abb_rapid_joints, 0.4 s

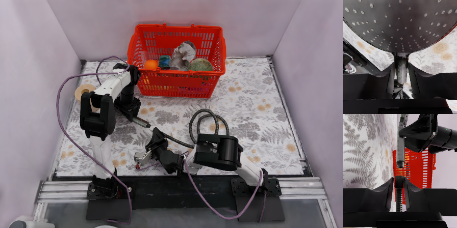R joints 78 128 49 72 42 -79, 238 118 80, 82 57 -8, 14 -6 99, 24. L joints -13 119 98 -83 -11 -73, 320 229 87, -19 23 -95, 83 -49 -28, 31. Camera -185 28 947, 51 1 -86, -1 -100 -3
T_ROB_R: MoveAbsJ [77.5,127.6,49.0,72.2,42.1,-78.7], vmax, fine, tool0;
T_ROB_R: g_MoveTo 24.3;
T_ROB_L: MoveAbsJ [-13.1,118.9,97.7,-83.2,-10.5,-73.4], vmax, fine, tool0;
T_ROB_L: g_MoveTo 31.4;

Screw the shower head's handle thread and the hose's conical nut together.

T_ROB_R: MoveAbsJ [77.9,127.5,49.4,71.9,42.9,-79.3], vmax, fine, tool0;
T_ROB_R: g_MoveTo 0.0;
T_ROB_L: MoveAbsJ [-13.1,118.9,97.7,-83.3,-10.6,-73.5], vmax, fine, tool0;
T_ROB_L: g_MoveTo 0.0;
